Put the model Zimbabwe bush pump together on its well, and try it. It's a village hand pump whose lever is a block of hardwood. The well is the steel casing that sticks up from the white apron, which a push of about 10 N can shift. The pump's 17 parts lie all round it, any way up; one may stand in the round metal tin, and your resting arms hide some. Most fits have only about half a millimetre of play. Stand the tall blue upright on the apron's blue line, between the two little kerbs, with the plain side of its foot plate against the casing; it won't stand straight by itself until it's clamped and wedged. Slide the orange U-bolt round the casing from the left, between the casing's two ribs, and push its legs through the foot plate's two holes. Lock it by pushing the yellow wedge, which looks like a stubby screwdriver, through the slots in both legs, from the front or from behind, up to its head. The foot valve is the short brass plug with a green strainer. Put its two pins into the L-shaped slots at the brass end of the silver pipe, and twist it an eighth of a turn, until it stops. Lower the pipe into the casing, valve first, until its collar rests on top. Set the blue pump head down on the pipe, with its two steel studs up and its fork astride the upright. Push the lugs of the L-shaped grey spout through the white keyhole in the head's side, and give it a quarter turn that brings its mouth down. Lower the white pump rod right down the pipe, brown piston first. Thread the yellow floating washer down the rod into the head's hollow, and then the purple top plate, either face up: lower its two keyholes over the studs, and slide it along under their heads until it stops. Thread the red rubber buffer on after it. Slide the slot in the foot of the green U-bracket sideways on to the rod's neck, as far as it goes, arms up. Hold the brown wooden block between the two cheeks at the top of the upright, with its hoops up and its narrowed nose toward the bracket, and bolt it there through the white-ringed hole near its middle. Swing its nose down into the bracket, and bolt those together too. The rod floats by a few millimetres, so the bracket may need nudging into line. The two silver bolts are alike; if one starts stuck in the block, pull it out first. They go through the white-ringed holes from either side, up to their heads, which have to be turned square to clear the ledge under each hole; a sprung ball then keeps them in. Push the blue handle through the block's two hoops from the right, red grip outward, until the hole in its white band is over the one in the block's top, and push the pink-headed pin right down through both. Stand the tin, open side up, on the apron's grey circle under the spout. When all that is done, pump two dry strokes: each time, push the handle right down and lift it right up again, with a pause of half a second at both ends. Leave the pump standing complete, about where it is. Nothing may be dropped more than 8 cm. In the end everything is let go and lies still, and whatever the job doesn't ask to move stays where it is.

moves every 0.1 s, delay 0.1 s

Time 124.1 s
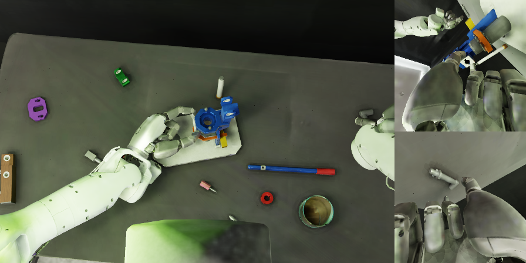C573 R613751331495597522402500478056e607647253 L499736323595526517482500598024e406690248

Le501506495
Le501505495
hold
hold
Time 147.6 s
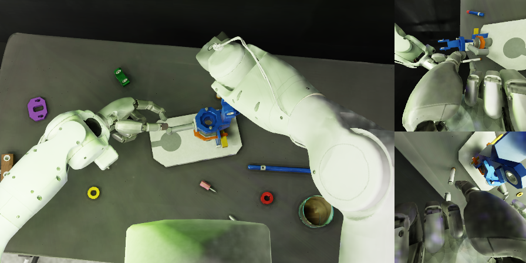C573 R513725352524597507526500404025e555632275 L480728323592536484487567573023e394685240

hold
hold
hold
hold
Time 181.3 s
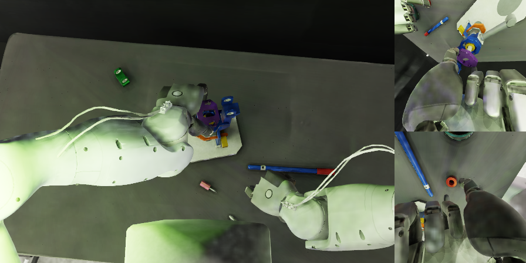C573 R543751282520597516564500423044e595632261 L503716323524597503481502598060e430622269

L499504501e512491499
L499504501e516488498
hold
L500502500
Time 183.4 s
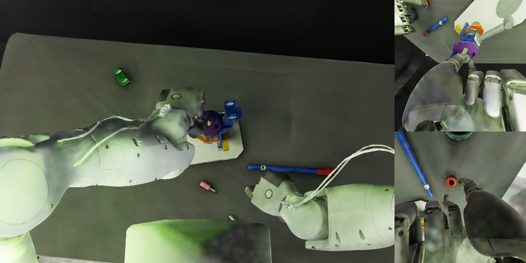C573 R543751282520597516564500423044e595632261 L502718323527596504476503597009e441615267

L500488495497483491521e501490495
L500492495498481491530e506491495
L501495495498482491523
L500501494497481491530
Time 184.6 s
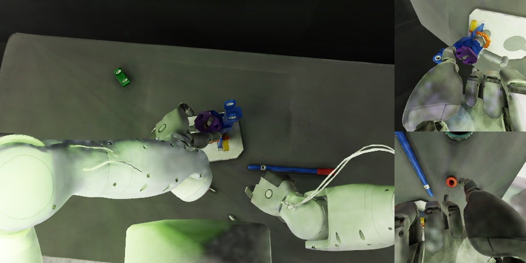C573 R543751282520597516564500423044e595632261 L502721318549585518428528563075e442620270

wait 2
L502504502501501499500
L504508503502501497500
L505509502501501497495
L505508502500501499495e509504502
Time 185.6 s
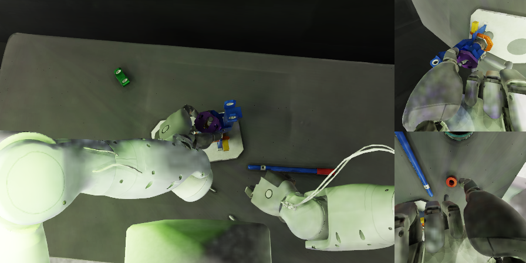C573 R543751282520597516564500423044e595632261 L504725319552583519430529565061e443623271

L500500500500500500460
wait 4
L500499501501504503490
L500498502501508505490
L500498501500506503490
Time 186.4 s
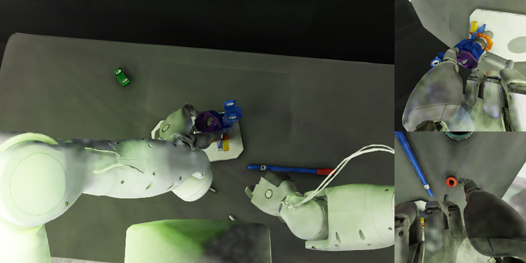C573 R543751282520597516564500423044e595632261 L504725319551585517432527568061e445621271

L500498501501507505490
L500498502502510508490
L499498502502511508490
L499499502501512508490
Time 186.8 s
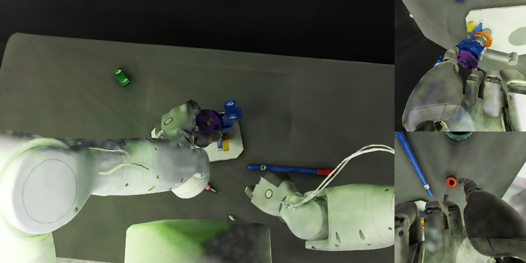C573 R543751282520597516564500423044e595632261 L504724320545588513439519577061e449618269

L500498502501512508490
L500498502502512508490
L500498502502512508490
L500498501501512507490e499498499
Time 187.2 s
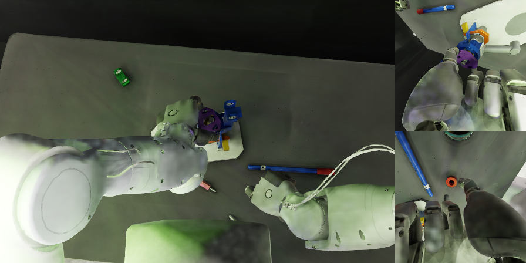C573 R543751282520597516564500423044e595632261 L504723320536593508452511587061e453614267

L500499502501512507490e496500500
L498500502502511508490
L499499501502511508490
L500499501501512508490e499499500
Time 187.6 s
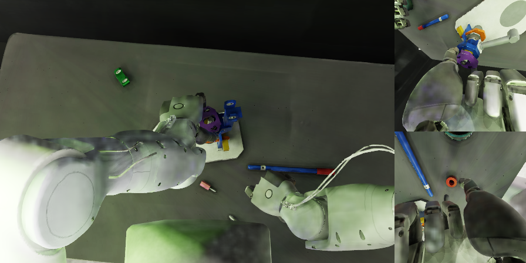C573 R543751282520597516564500423044e595632261 L504723321526596505468503595061e454613266

L499499502502512508490e495501501
L498499502502511508490
L499500501501506505490
hold
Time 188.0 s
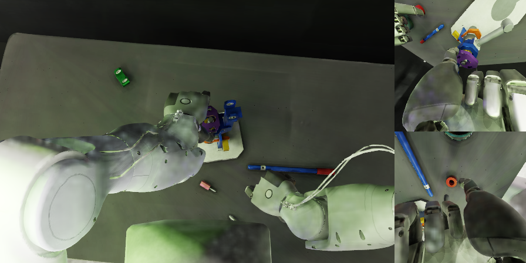C573 R543751282520597516564500423044e595632261 L503723322516599504484498599061e455613265

Le495502502
Le495502502
hold
hold
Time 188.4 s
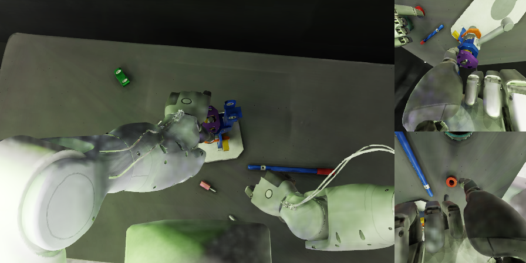C573 R543751282520597516564500423044e595632261 L504723322515599505485498599061e454613266

hold
hold
hold
hold
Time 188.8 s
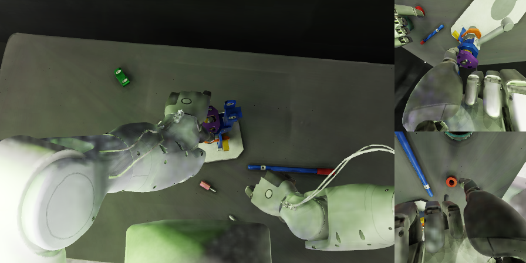C573 R543751282520597516564500423044e595632261 L504723322515599505485498599061e454613266

hold
L500501500500500499490
L499503500
L500503500500500498490
L500503500e487507505
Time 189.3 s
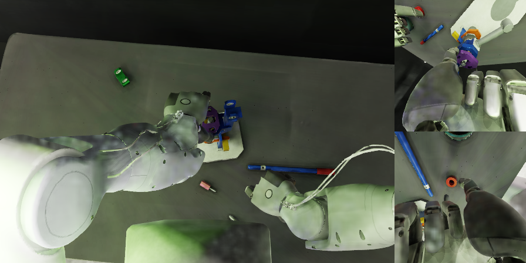C573 R543751282520597516564500423044e595632261 L503723322516599504485498599061e453614266

L500503500e487507505
L499504500
L500504500
L500503500
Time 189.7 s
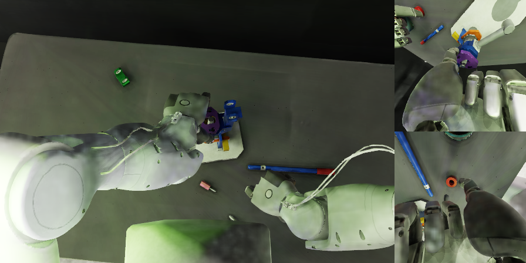C573 R543751282520597516564500423044e595632261 L503725322517598504485498599061e451616268

L500503500
L500504500
L500502500
L500502500e494504502
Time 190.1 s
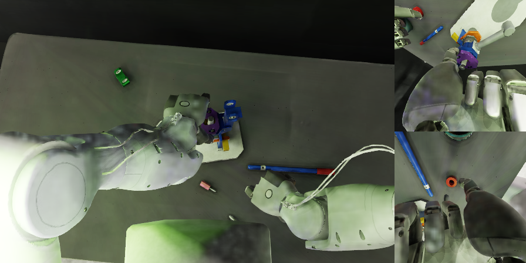C573 R543751282520597516564500423044e595632261 L503726322517598504485498599061e451617268

L500503500e494505503
L500504500
L500503500
L500503500
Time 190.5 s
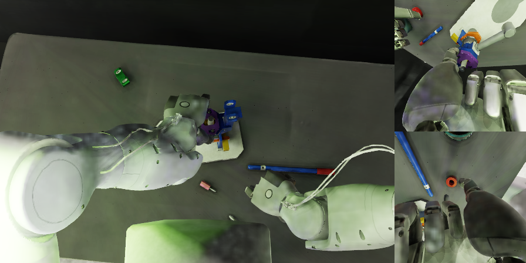C573 R543751282520597516564500423044e595632261 L503727322517598504485498599061e450618269

L500502500
L500500500
hold
L500500499
L500499499
hold
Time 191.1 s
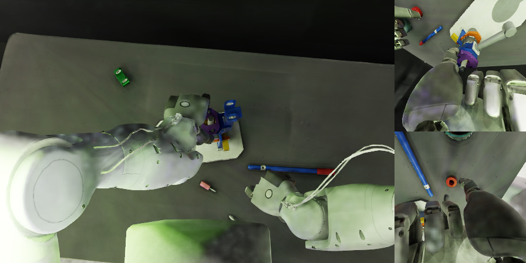C573 R543751282520597516564500423044e595632261 L503727322517598505485498599061e450619269

hold
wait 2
L501501501
L502501501
L502500500
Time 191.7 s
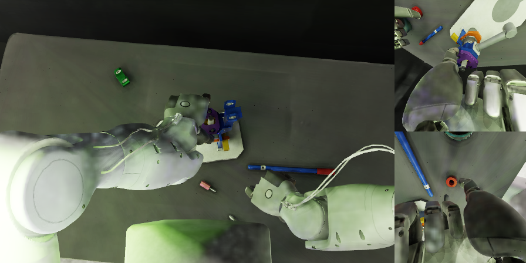C573 R543751282520597516564500423044e595632261 L504727322517598504485498599061e450618269

L503500500
L503500500
L500500500
hold
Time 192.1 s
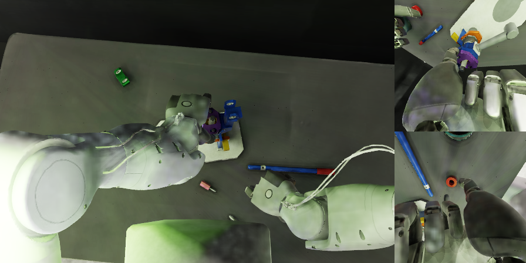C573 R543751282520597516564500423044e595632261 L504727322517598504484498599061e450619269

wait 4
L500500500500501500490
hold
L501500500
L502500500
L502500500
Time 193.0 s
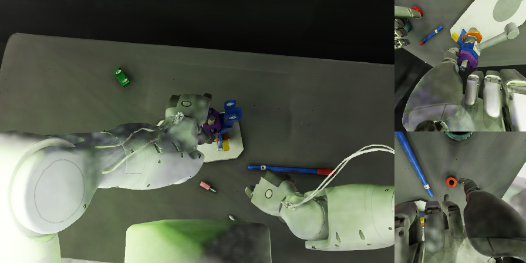C573 R543751282520597516564500423044e595632261 L504727322517598504485498599061e450619269

L500500500
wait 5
L501500500
L502500500
L502500501
L502500501
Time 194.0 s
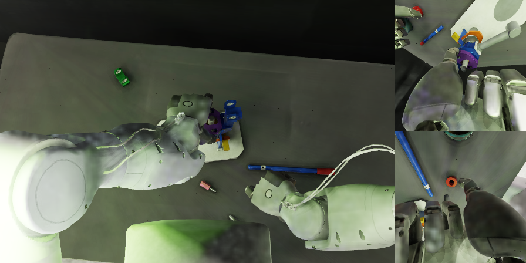C573 R543751282520597516564500423044e595632261 L505727322517598504486498599061e450619269

L502500500
L502500500
L502500501
L502501501
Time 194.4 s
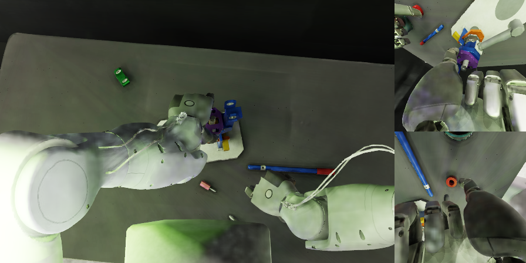C573 R543751282520597516564500423044e595632261 L506727322517598504486498599061e451619269

L500500500
L500500500
hold
hold
L500500500500500500514
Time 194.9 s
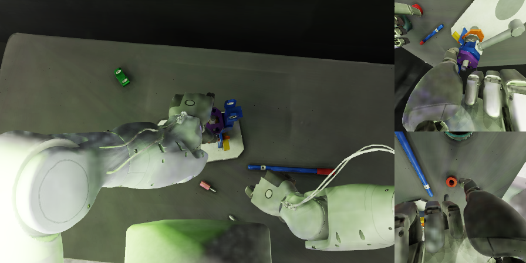C573 R543751282520597516564500423044e595632261 L506727323517598504485498599061e451619269

L500500500500500500514
L500500500500500500512
hold
hold
